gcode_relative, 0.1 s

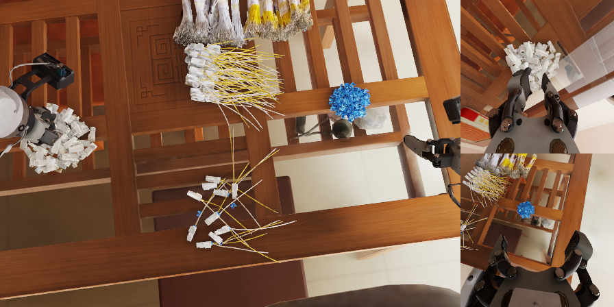R 454 -346 157, 78 22 -58, 26 -96 -1, 121. L 548 338 77, 16 -13 -98, -66 -75 0, 19. Camera 193 41 979, 29 -3 -96, -12 -99 0

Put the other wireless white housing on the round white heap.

T2 G91 G1 X-5.1 Y-12.8 Z0.3 A-0.2 B0.3 C-2.3 S14.4
